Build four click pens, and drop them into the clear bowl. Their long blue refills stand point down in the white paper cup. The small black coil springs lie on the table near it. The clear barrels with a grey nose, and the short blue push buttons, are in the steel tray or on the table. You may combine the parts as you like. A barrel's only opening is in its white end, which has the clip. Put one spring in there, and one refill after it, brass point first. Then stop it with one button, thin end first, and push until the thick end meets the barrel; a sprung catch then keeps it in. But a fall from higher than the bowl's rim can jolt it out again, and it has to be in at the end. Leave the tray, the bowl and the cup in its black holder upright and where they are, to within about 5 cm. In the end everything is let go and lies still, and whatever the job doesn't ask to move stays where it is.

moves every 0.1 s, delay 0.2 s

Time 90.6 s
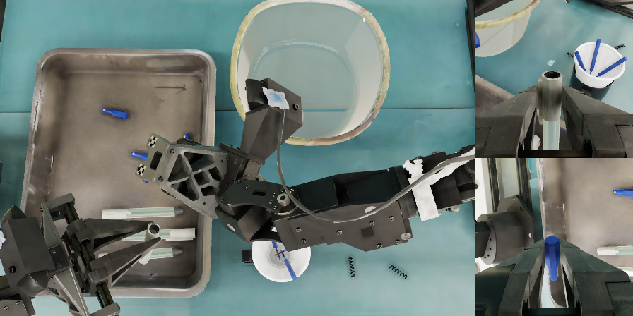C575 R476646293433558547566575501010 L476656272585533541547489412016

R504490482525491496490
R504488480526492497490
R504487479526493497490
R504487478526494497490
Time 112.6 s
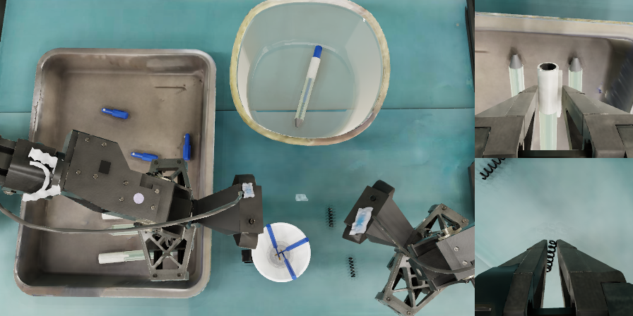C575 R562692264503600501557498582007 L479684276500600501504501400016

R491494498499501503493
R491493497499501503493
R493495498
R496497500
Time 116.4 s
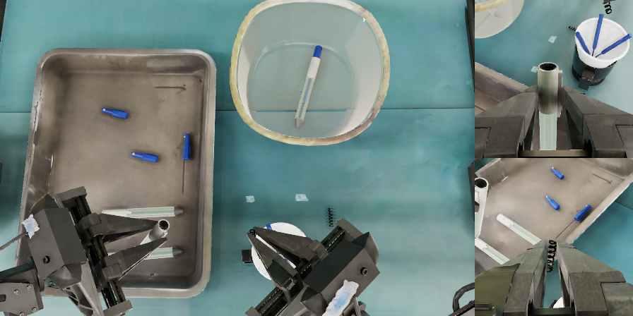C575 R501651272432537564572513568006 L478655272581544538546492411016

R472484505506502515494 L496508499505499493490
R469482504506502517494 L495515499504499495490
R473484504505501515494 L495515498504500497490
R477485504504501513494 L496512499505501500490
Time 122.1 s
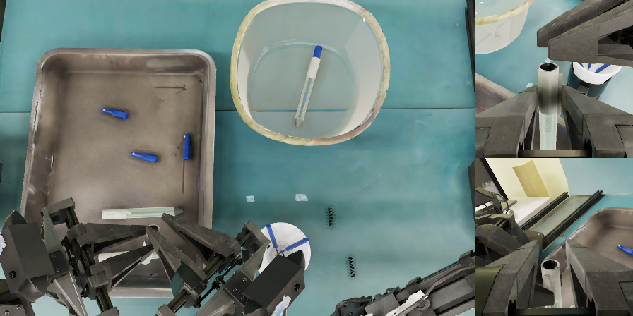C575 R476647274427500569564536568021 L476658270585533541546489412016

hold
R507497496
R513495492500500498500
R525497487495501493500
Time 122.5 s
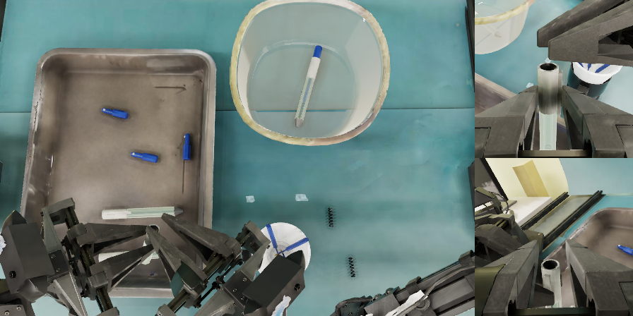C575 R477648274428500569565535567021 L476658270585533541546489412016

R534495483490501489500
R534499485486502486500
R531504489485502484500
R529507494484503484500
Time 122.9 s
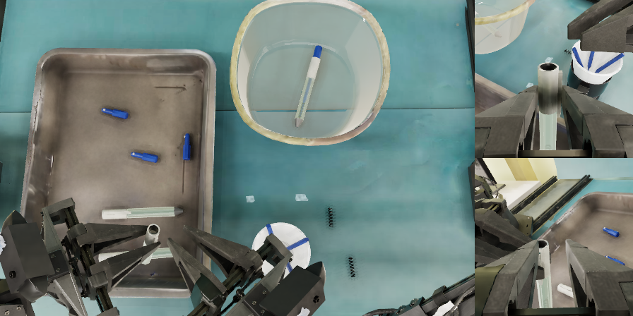C575 R487649268430518569571533562021 L476658270585533541546489412016

R528508495484503484500
R528508494484503485500
R527509491483502485500
R527508491483502485500
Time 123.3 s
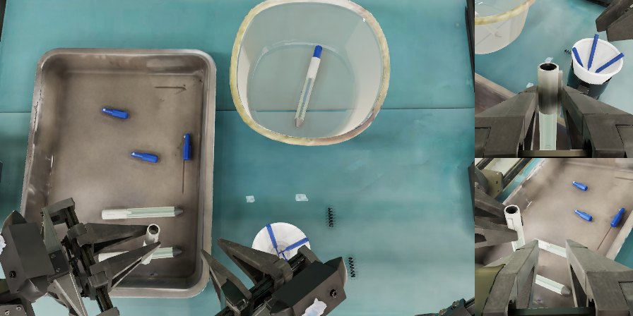C575 R496652266440544566580529553021 L476658271585533541546489412016

R527508491483502485500
R527508491484502484500
R526507492484502484500
R525507494484503485500
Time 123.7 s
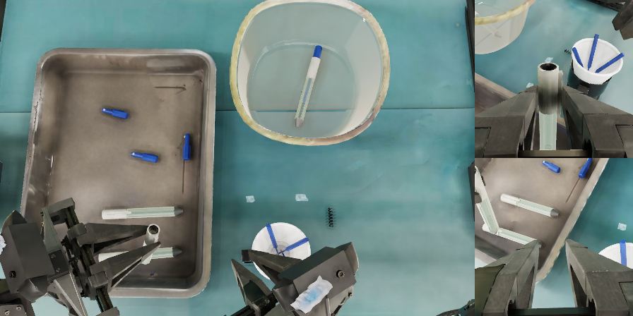C575 R504656263451565558585522547021 L476658271585533541546489412016

R523505495483504485500
R520507496483504485500
R517508496484503486500
R510504498489503491500
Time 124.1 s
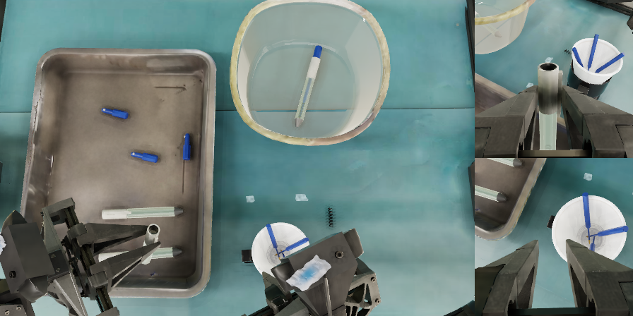C575 R514661260470584544590511542021 L476658271585533541546489412016

R506504498490503492500
R504505498490502493500
R503507500490503493500
R501506500492503494500
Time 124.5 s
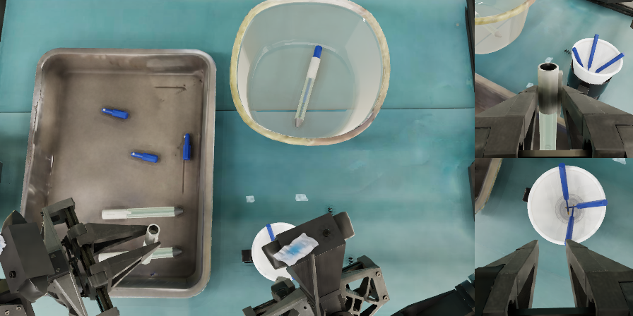C575 R517664259479591536592505539021 L476658271585533541546489412016

R500506500493502495500
R499508500494502495500
R498509500494502495500
R498509500494502495500
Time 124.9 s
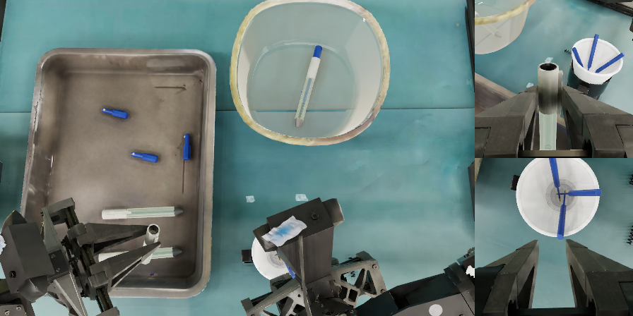C575 R518666259487595528593502537021 L476658271585533541546489412016

R498506500496502497500
R497503500
R497501500
R497500500
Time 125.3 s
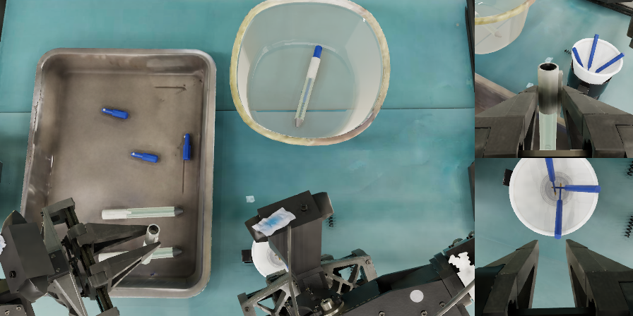C575 R518668259491597525594500535021 L476658271585533541546489412016

R498501500
R497501500
R498500501
hold
hold
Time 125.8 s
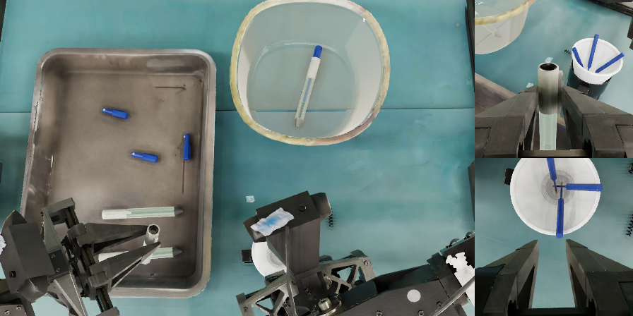C575 R518668259491597524594500535021 L476658271585533541546489412016

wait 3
R501506502500502500500
R503512504500504500500
R504517505500505500500
R506520506500505499500
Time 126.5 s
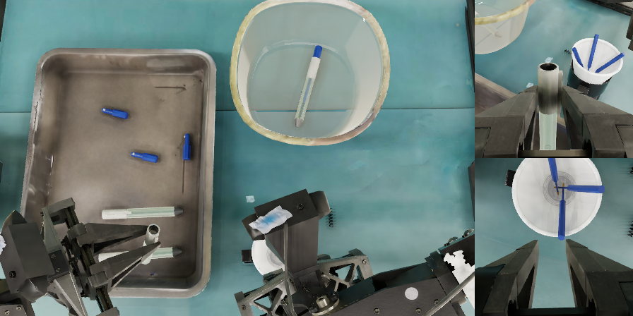C575 R517669259491597523594501533021 L476658271585533541546489412016

R506517505501503499500
R505514504
R505513502
R505513502
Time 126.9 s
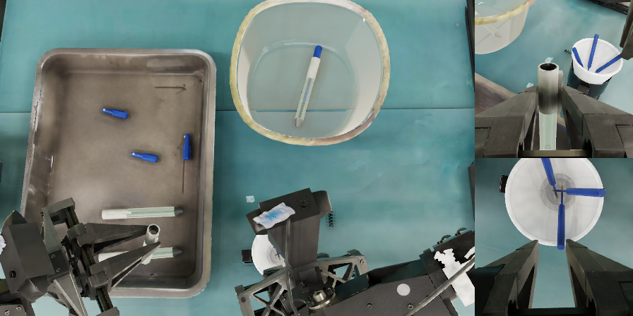C575 R518674260491597523596502530021 L476658271585533541546489412016

R505509502
R505506503
R505505503
R505505503
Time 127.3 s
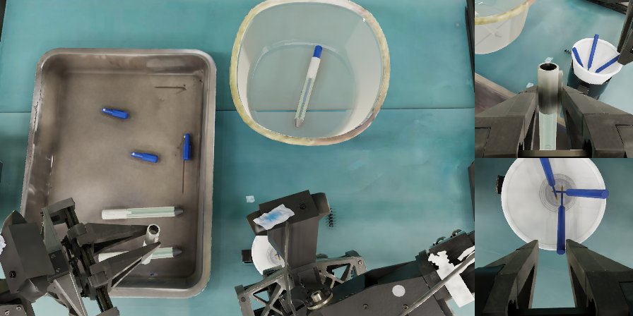C575 R518676260491597523596502530021 L476658271585533541546489412016

R505504502
R505505502
R503503502
R502502501
R501501501500500499479
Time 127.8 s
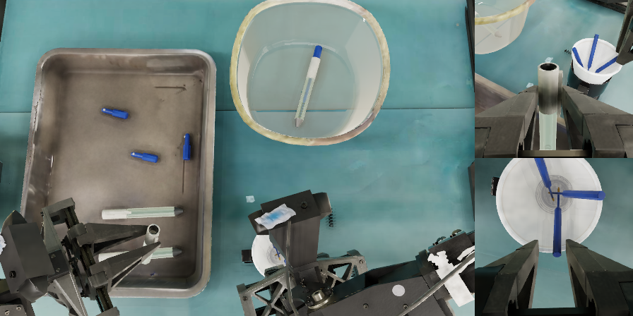C575 R518677260492597524596501529021 L476658271585533541546489412016

R501501500500501499479
R500500500500500500491
R500500499500500500495
R500500500500500500495
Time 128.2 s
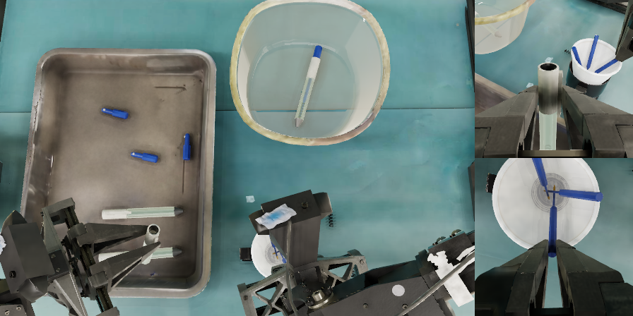C575 R519677261492597524596500529005 L476658271585533541546489412016

R500500500500500500495
R501493496
R502485492
R503469487
R502456481
R501440482498499502495
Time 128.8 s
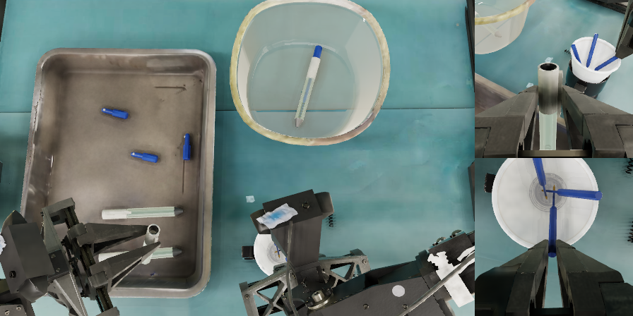C575 R520673260495596526596497528005 L476658271585533541546489412016

R500432486498499503495
R499441491498499503495
R499454493498499503495
R500471494498499503495
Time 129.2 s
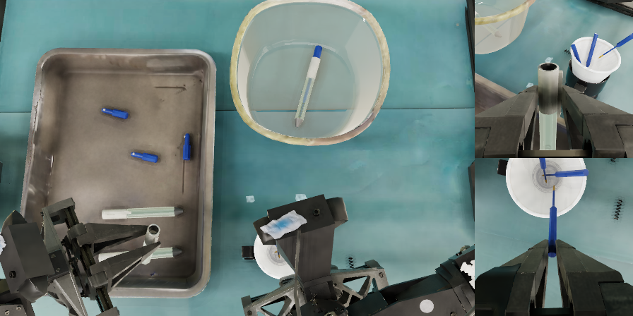C575 R520656257496597526596497527005 L476658271585533541546489412016

R500482495499498503495
R499487494499498503495
R498487495498498503495
R498488495498498503495
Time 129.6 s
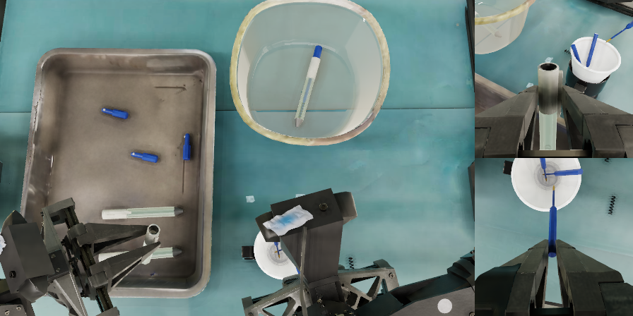C575 R521653256496597526596497527005 L476658271585533541546489412016

R499489496499498503495
R500491496
R500494497
R499497499
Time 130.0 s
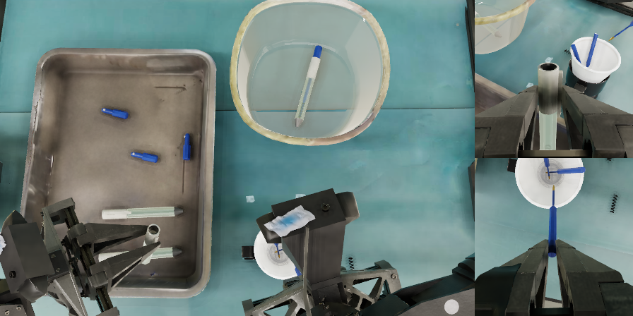C575 R520651255493597525596499528005 L476658271585533541546489412016

hold
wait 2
R494496504496503502495
R489493507493505503495
R482488514488509505495
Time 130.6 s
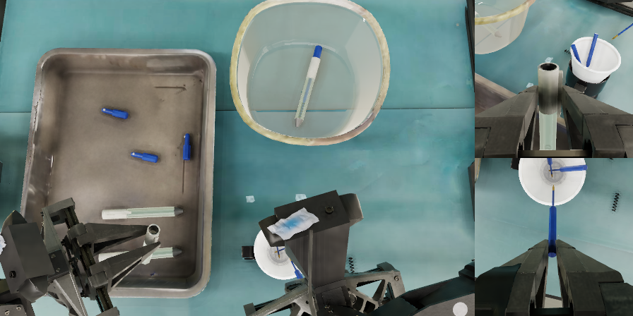C575 R520649255492597523596502528005 L476658271585533541546489412016

R476486519485512507495
R473484521484513507495
R474484519483513507495
R474484518482513506495
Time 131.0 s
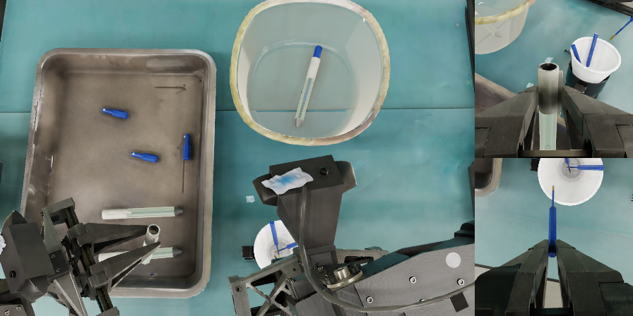C575 R513645260487599509598511516005 L476658271585533541546489412016

R474484518482513505495
R473484518482513504495
R473485518481513503495
R472488517481512502495
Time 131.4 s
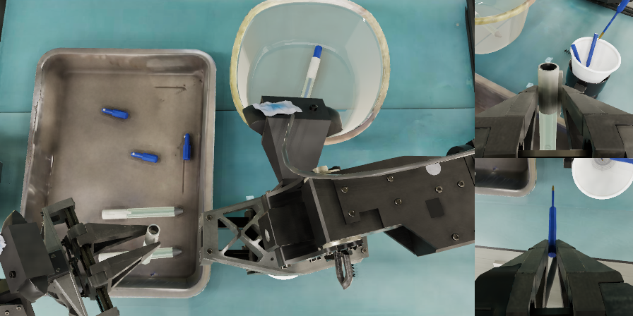C575 R503637266479597489598521496005 L476658271585533541546489412016

R471490519481512502495
R470488519480511501495
R471489518480509501495
R479494514485506500495
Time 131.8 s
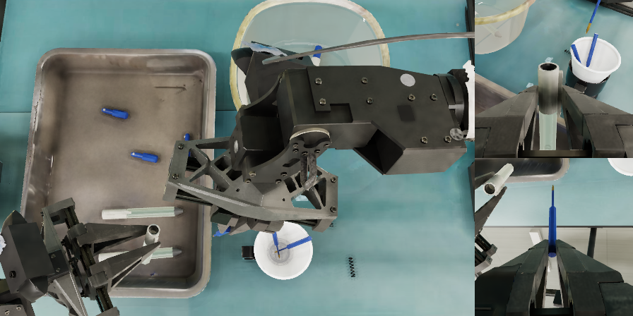C575 R494630273472592471595522478005 L476658271585533541546489412016

R482496511488504500495
R483497509489503500495
R484497508489502500495
R486498509490502500495
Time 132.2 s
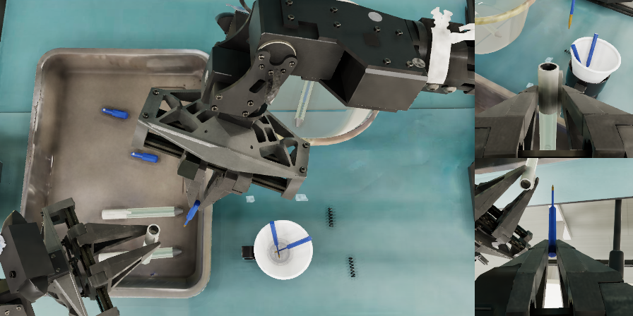C575 R488627276470586460594520471005 L476658271585533541546489412016

R488499508492502500495
R491501506494502499495
R492505503495501499495
R493509502496501499495
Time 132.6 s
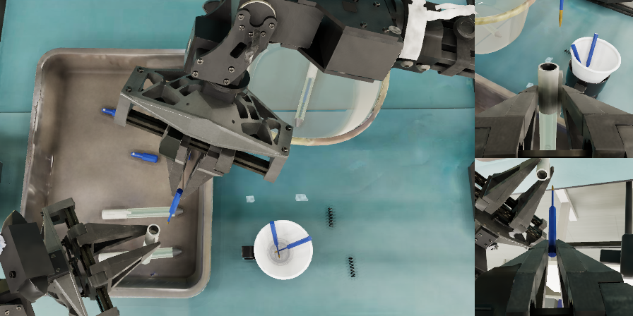C575 R485625279468583455593518468005 L476658271585533541546489412016

R492510502496501499495
R492511502496501499495
R493511501496501499495
R495508502497501500495
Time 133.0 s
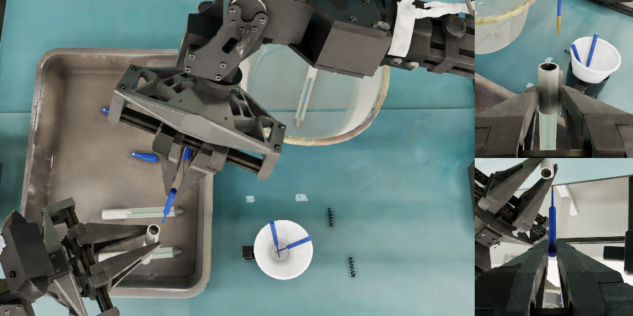C575 R484627278468582453593517468005 L476658271585533541546489412016

R496507502
R498508502
R499508502498501498495
R499508502498501498495
